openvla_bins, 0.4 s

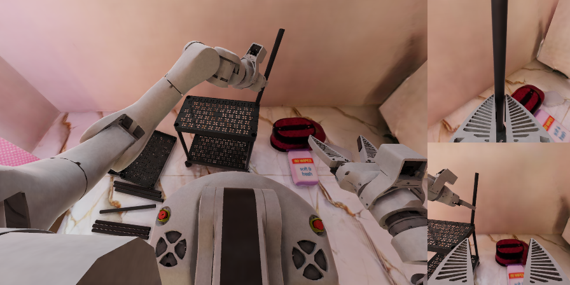R 339 -8 481, 9 -57 82, 99 1 -10, 119. L 206 -249 714, 55 -17 82, 75 53 -40, 17. Base. Head 5 55. Camera 950, -6 -57 -82

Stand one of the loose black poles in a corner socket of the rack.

128 128 128 128 128 128 252 130 131 134 128 128 128 0 128 128 128 128 128
